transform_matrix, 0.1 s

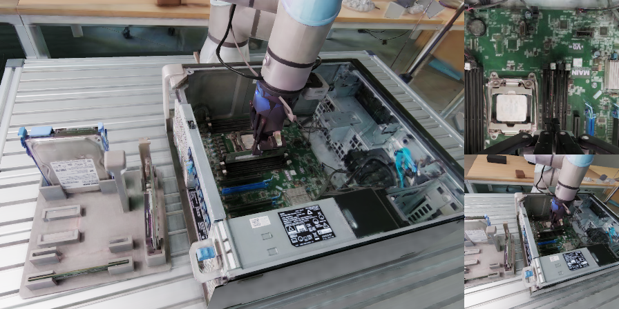R 387 -46 72, 0 1 -100, 100 0 0, 1. Camera 724 -273 496, -59 30 -75, 29 95 15
matrix: -0.002 1.000 0.003 0.387 1.000 0.002 0.007 -0.046 0.007 0.003 -1.000 0.072; gripper: 0.001

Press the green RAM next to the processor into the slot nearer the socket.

matrix: 0.000 1.000 0.003 0.388 1.000 0.000 0.007 -0.046 0.007 0.003 -1.000 0.068; gripper: 0.000
